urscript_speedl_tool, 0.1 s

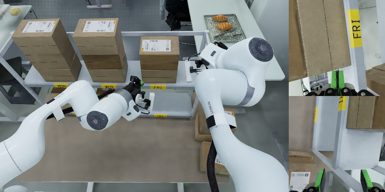R 195 629 513, -23 86 45, -8 -48 87, 54. L -57 692 542, 36 49 79, -8 86 -50, 0. Camera 1118, -5 82 56, 100 6 0

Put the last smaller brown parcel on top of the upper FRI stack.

speedl(in_tool([-0.206, -0.201, 0.060, -0.14, 0.03, 0.00]), a=5) # right
rq_move(86) # right
speedl(in_tool([0.187, 0.165, 0.060, -0.14, 0.27, -0.02]), a=5) # left
rq_move(254) # left
